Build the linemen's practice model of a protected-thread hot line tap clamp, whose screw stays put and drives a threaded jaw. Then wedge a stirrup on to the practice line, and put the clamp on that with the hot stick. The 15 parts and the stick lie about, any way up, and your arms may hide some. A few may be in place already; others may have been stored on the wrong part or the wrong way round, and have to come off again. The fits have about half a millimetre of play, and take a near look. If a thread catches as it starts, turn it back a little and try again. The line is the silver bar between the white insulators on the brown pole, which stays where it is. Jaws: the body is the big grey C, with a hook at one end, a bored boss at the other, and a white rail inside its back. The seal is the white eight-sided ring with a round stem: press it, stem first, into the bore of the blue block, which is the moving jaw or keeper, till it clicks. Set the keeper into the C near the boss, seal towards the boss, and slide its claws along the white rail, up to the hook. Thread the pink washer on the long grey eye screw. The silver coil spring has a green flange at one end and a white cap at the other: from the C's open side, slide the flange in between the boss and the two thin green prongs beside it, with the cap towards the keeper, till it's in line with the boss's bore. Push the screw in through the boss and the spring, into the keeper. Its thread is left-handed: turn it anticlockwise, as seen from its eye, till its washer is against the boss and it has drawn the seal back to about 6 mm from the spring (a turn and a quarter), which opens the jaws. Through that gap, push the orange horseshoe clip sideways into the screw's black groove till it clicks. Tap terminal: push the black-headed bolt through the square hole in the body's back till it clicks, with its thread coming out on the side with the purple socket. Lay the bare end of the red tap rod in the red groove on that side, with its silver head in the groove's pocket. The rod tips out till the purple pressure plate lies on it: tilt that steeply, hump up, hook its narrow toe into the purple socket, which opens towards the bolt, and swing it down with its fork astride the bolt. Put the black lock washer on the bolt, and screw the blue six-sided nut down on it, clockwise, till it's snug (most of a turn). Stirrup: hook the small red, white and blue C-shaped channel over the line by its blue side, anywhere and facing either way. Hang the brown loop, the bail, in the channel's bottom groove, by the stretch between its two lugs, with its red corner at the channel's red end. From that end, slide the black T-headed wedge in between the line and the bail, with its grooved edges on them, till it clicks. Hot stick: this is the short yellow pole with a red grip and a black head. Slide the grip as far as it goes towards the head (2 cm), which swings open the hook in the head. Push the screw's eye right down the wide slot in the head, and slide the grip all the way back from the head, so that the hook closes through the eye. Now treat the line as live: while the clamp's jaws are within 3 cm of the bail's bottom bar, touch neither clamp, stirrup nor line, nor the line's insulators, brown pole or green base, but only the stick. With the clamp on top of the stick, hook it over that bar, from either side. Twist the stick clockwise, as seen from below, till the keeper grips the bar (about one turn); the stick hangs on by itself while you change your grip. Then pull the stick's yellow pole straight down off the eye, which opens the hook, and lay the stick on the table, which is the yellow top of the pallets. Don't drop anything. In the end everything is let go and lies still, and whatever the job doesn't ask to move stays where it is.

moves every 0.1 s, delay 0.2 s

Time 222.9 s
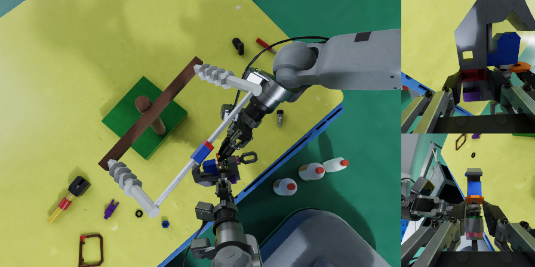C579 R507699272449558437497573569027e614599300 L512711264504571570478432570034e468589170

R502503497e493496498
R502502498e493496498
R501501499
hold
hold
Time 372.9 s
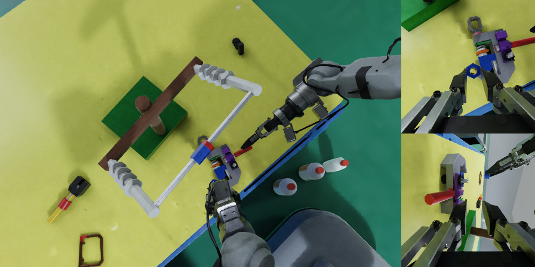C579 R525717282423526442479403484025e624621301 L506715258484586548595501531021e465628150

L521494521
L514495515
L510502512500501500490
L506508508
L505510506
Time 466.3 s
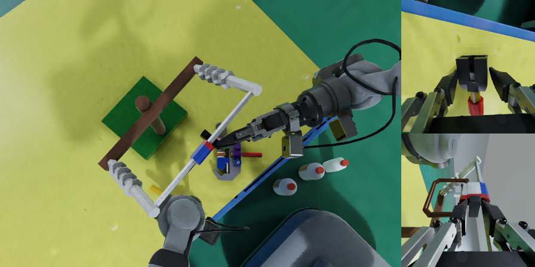C579 R501632271407492464509400498025e632569292 L485729237499600501445500416047e464622154

L499502501502500496490
L499505501505501492490
L496507499506500491490
L497506499506500492490
L498506500503500496490
L499506499
L501503501
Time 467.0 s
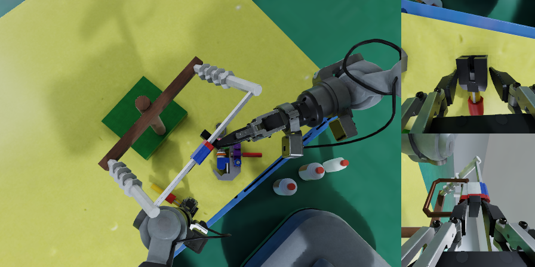C579 R501632271407492464509400498025e632569292 L484731237511599510445514418047e463623148

hold
hold
hold
L500500500500500499514
L500500500500500500512
L500500500500500500510
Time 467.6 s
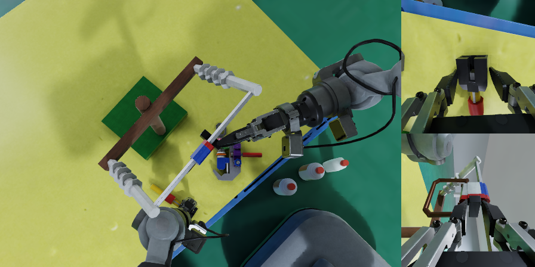C579 R501632271407492464509400498025e632569292 L484732237512599510445514418048e464624148

hold
hold
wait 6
L499487499
L497473498
L489471505504499507500
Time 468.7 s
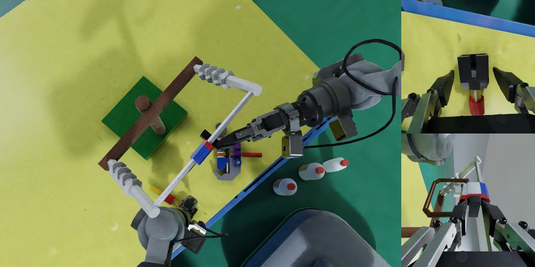C579 R501632271407492464509400498025e632569292 L484732237512599509445514418058e463623148

L485477509506499513500
L489485509505500515493
L487488512505499516493
L487492512505499516490
L487494511505500516494
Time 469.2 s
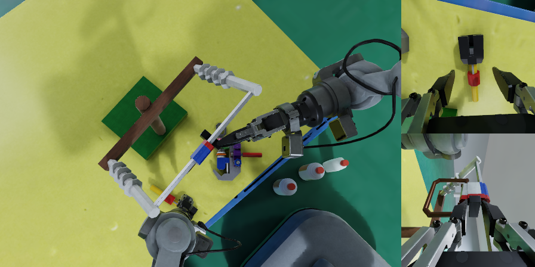C579 R501632271407492464509400498025e632569292 L477721240493598516445510417055e463619145

L488495510505500515500
L489497509504500513500
L493499505503500509500
L495504503502500505500
L495507502501500504500
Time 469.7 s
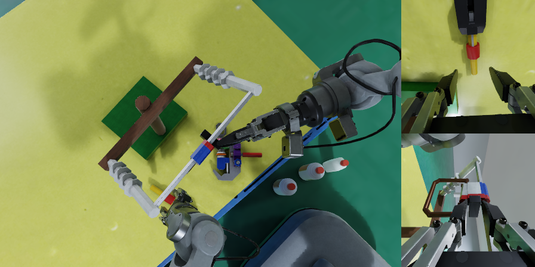C579 R501632271407492464509400498025e632569292 L470717246467591526444503417048e463620149

L494507502500499503500
L495506502500499503500
L493505502501499503500
L494507501500500503500
L494506501500500503500
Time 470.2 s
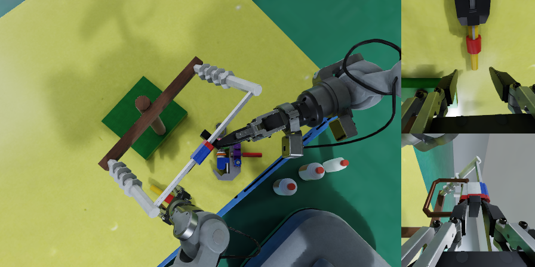C579 R501632271407492464509400498025e632569292 L467719249461588528445502417048e463621151

L497504500
L498503499
L499502499
L499502499
hold
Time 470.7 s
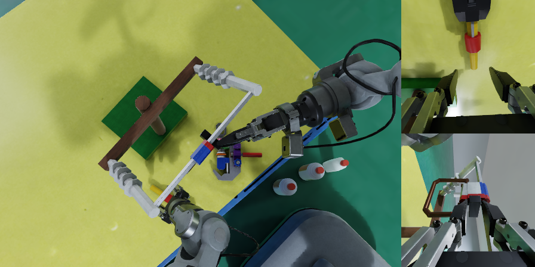C579 R501632271407492464509400498025e632569292 L466720249459587528445500417048e463622152

hold
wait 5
L498503500500499500485
L495507500500498500485
L493512501500499500490
L492515503
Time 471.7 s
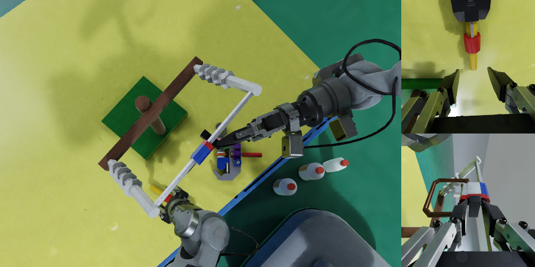C579 R501632271407492464509400498025e632569292 L465722249458587528445500416039e464622152

L492516503
L493515503
L495510501
L496508501
L496508502
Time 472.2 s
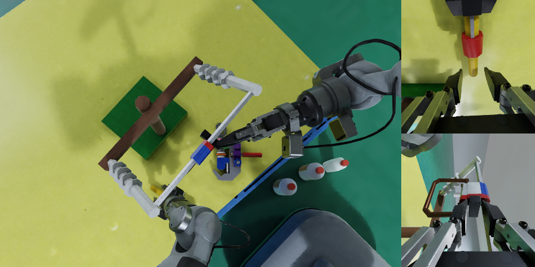C579 R501632271407492464509400498025e632569292 L462728251458587528446501416033e464625154

L496508502
L496507501
L498504500
L498505500
L498506502
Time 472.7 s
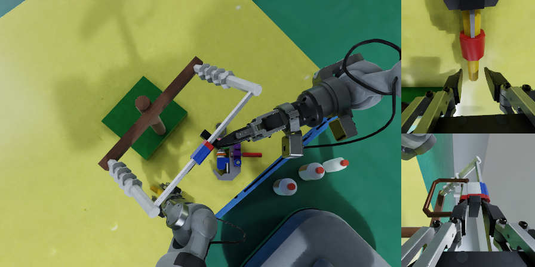C579 R501632271407492464509400498025e632569292 L460732252458587527446501416033e465626156

L497506501
L498503500
hold
hold
hold
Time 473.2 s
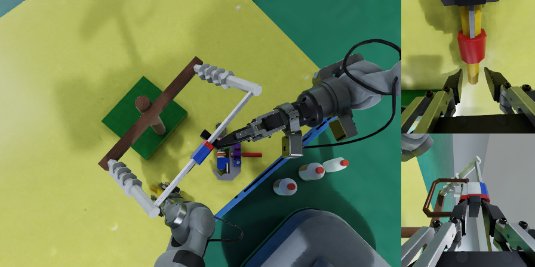C579 R501632271407492464509400498025e632569292 L459734253458587527446500416033e465627156

L501500500500500500468
L501500500500500500468
L500500500500500500480
L500500500500500500486
L500500500500500500486
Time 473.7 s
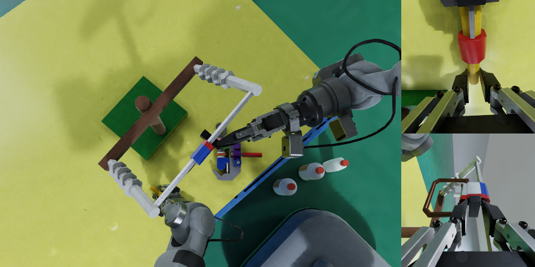C579 R501632271407492464509400498025e632569292 L459734253458587527446500416016e465627156

L500500500500500500485
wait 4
R514502505 L501486499
R527504510 L502472498500499499490
R526512507493502499500 L506473496502495492490
R520518499487502497500 L510481494503492486490
R514524492483502496515 L511490490502490485490
R510523492482503496515 L512492491503490485490
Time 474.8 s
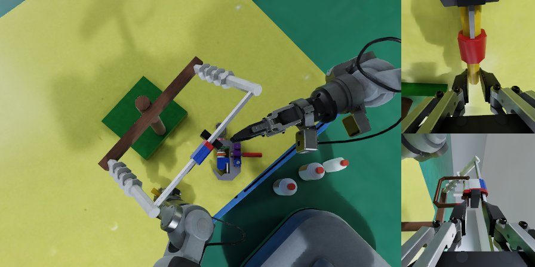C579 R510634274406491466508400504025e638572293 L461728249464590525450504413016e464624152

R509524488482503496517 L515493494503491485490
R508524488483503496510 L516493495502490485490
R506525488482502496506 L517491500502490484490
R505523488482502497500 L516490501502490484490
R505523487482502497500 L515489502502490485490
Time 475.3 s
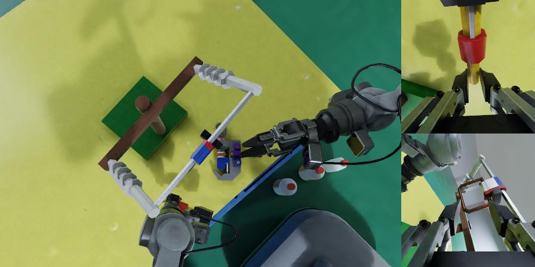C579 R514646270404488474503406534045e638580296 L470725245488597523470518406016e463624144

R505523487482502496500 L516489503502490485490
R505524487483502496500 L515489504502490485490e502508490
R505523486483502497500 L514489505502490485490e502509490
R504523486482503496500 L516489505502490485490
R504523487482503496500 L515489505502490485490
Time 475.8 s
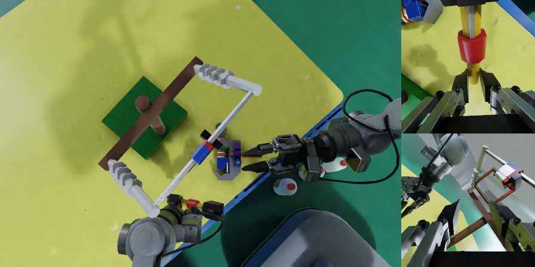C579 R517658266402487483500421562046e634591299 L480721245512596525494526404016e464626140

R505522486482502497500e499528503 L515489505502490484490
R505524487483502497500e502529503 L514489505502490485490
R505523488483502497500 L514489505502490485490
R504522488482503496500 L515489505502490485490
R504523488482503496500 L514490505502490485490
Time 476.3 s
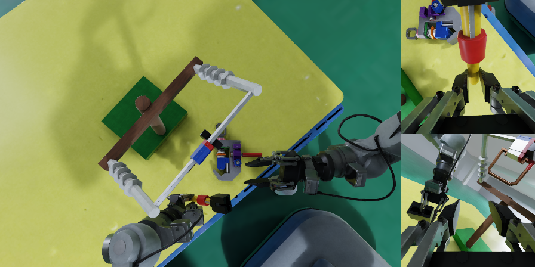C579 R519670260401489492500445583046e632604301 L490716247534589531518526405016e465629136

R505522486482502497500e501527499 L515490505502490484490
R504523487483502497500e502528499 L515490505502489484490
R504523490483503497500 L515490504501490485490
R503523489483503496500 L516490504501490485490
R502523488483502496500 L516489505502490485490
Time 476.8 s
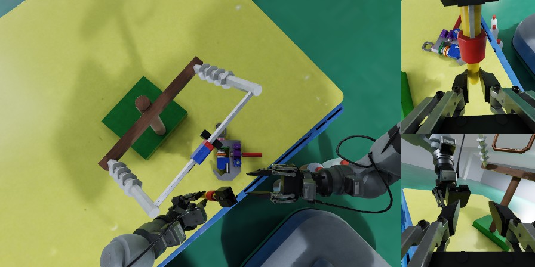C579 R522681255400494500502474597046e630616301 L499711249552575541542520412016e467632131

R501513492490501498500 L509494502501495491490
R496509496493501499500 L508494502501496493490
R490509497493502499500 L509490504502494491490
R491509498494502500500 L509493502501495491490e505509492
R492506496495500500500 L507495502501497494490e504508495
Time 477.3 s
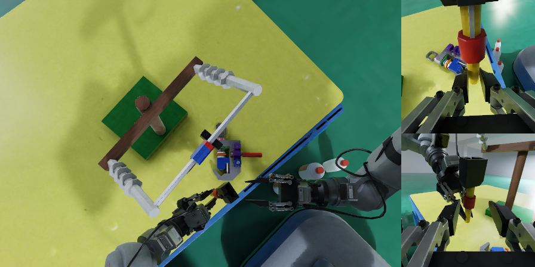C579 R521690251400500504504495600046e631625300 L506708250560563550557511418016e468635127

R497504500 L506494503501496494490
L506493503501496494490
L506494502501496494490
L506493503501496494490
L507494502501497494490
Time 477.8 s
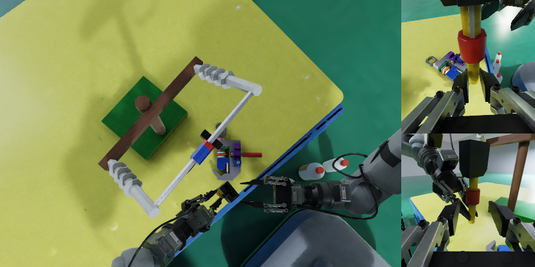C579 R519692250400500505505501600046e633630299 L509706251563555555563504423016e470638124

L505494502501498496490
L502496501
L500495502
L499496502
L499496502
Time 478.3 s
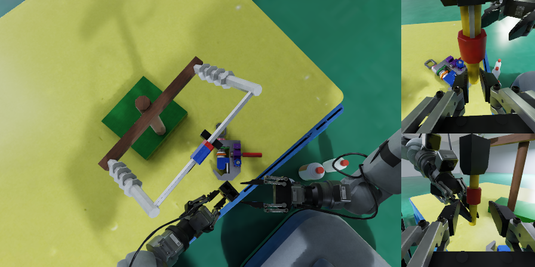C579 R519692250400500505505501600046e633630299 L512705251565550558566500425016e471639123

L499496502
L499496502
L499496502
L500497501
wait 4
R494500501499501501494
R488499502499501500494
R491499500
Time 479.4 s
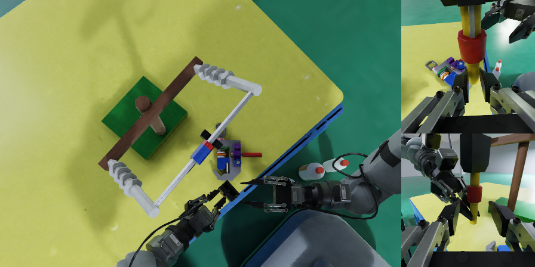C579 R519692250400500505505501600045e633630299 L512704252565550558567501425016e471639123

R497498500
hold
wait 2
R495499499499500494500
R492499500498500487500
R490493496498498485500
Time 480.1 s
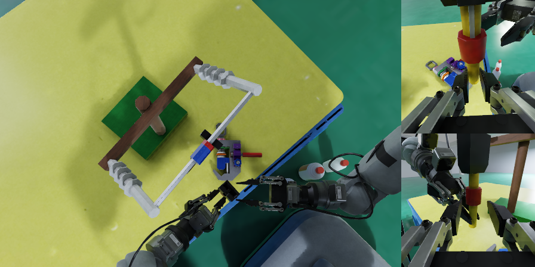C579 R516692251400502506506502600041e631629299 L512704252565550558567501425016e471639123

R491492495498498485500
R494492496499499492500
R495494496e503498500
R495503498e502507499
R495502501
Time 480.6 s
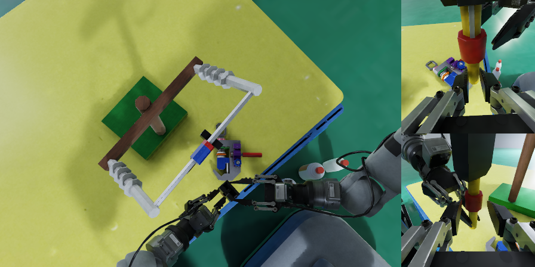C579 R512691251403523505506503600041e628615301 L512704252565550558567501425016e471639123

R494502501
R493502500
R493502500
R496502500
R499501499
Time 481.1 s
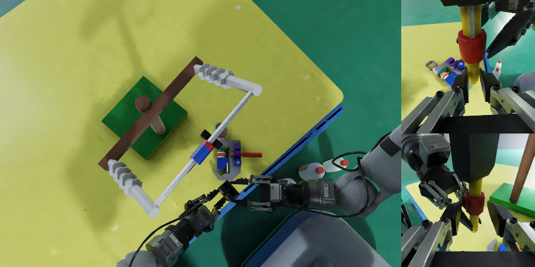C579 R509692251403524505506503600041e627617301 L512704252565550558567501425016e471639123

hold
hold
R501501499
R501501499
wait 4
R501500499500499500460
R501500499500499500460
R500500501500500500472
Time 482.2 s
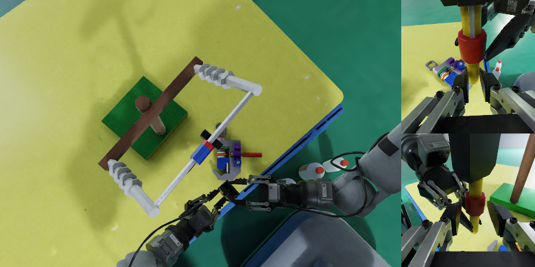C579 R508692251403524505506503600035e626617301 L512704252565550558567501425016e471639123

R500500500500500500475
R500500500500500500475
R500500500500500500475
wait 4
R500496500
R500492500
R500489500
R500487499 L499502499
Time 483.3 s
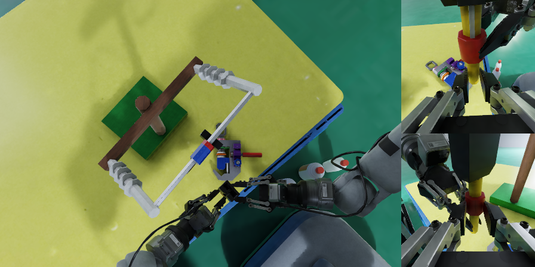C579 R509692251403524505506503600026e627617301 L512704252565549558567501425016e471639123

R499485498 L498503499
R499485498 L498503499
R499489498e508499500 L498503499
R499493498e507502500 L498503499
R499496499 L498503499
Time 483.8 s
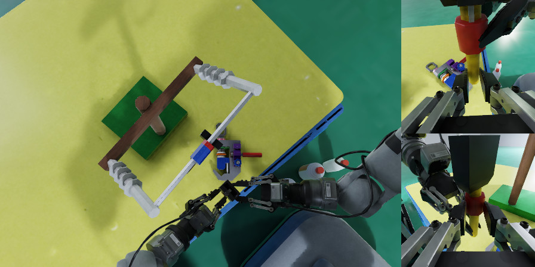C579 R509688251403525505506503600026e629614301 L512703252565549558566501425016e471639123

R499496498 L498503499
R499496498 L499502499
R499496499 L499502499
R499496499 L499502499
R499496498 L499502499
R499496498 L499502499
R499496498 L499502499
R499496498 L499502499
R499496499
R499497499
R499498499
R499498499
R499497499
R499497499
R499498499
R499498499
R499497499
R499497499
R499498499
R499499499
R499500499
R499500499499500501515
R499499499500500501515
R499499499500500500512
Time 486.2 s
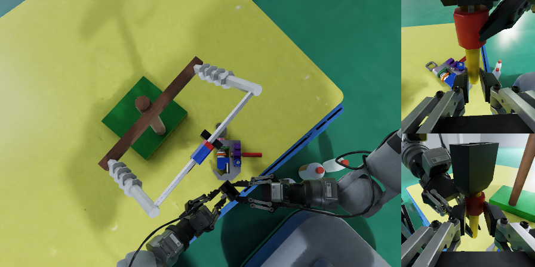C579 R509687251403524505506503600027e630614301 L512704252565549558566501425016e471639123

R500502501 L507495500
R500502501 L507495501
R500502501 L505497501
R500502502 L504497501
R500502502 L503497500
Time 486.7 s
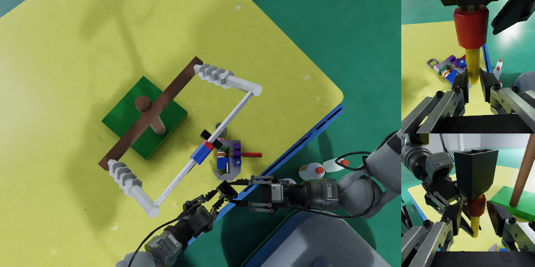C579 R509686250403524505506504600039e630615301 L511705252564550558567501426016e471639122

R500502502 L503497500
R500502502 L503497501
R500502502 L503497501
R500501502 L503497500
R500501501 L503497501
L503497501
L503497501
L503497501
L503497500
L502497500
L502498500
L501498501
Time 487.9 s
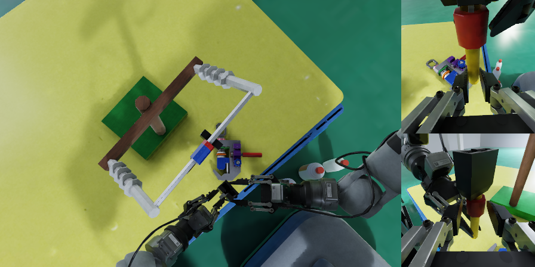C579 R509686251403524505506504600039e631614301 L511705252564550558567500426016e471639123

L501498501
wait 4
R511498499500500500511
R521495499500500500511
R527493499499500500507
R527492497
R527495508
R525498517
